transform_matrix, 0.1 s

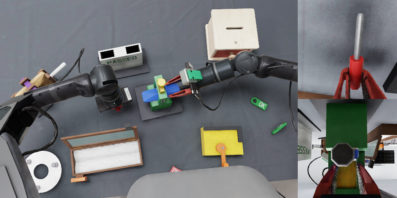R 408 -34 127, -11 90 -42, -99 -12 0, 34. L 389 151 45, -11 -3 -99, 24 -97 0, 13. Camera 211 64 921, 22 -3 -98, -12 -99 0
right matrix: 0.050 -0.993 -0.108 0.408 -0.416 -0.119 0.901 -0.034 -0.908 0.000 -0.419 0.127; gripper: 0.034
left matrix: 0.966 0.237 -0.108 0.389 0.235 -0.972 -0.029 0.151 -0.112 0.003 -0.994 0.045; gripper: 0.013

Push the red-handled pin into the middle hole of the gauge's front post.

right matrix: 0.049 -0.993 -0.108 0.408 -0.416 -0.119 0.901 -0.034 -0.908 0.001 -0.419 0.127; gripper: 0.049
left matrix: 0.966 0.236 -0.108 0.389 0.235 -0.972 -0.029 0.151 -0.112 0.003 -0.994 0.045; gripper: 0.000
